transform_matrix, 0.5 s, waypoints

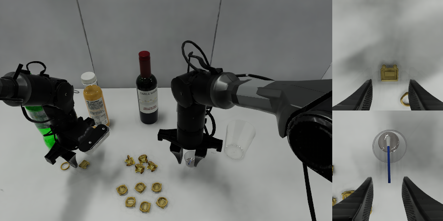R 339 -81 66, -3 -2 -100, -25 -97 2, 31. L 363 201 37, -1 0 -100, -88 47 1, 40. Camera -8 -31 561, 72 1 -69, 1 -100 0
right matrix: 0.967 -0.255 -0.032 0.339 -0.255 -0.967 -0.016 -0.081 -0.027 0.023 -0.999 0.066; gripper: 0.031
left matrix: -0.471 -0.882 -0.012 0.363 -0.882 0.471 -0.002 0.201 0.008 0.009 -1.000 0.037; gripper: 0.040

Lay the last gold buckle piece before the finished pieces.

right matrix: 0.966 -0.258 -0.021 0.342 -0.259 -0.966 -0.013 -0.082 -0.017 0.018 -1.000 0.070
left matrix: -0.462 -0.887 -0.016 0.361 -0.887 0.462 0.001 0.197 0.006 0.015 -1.000 0.013; gripper: 0.041
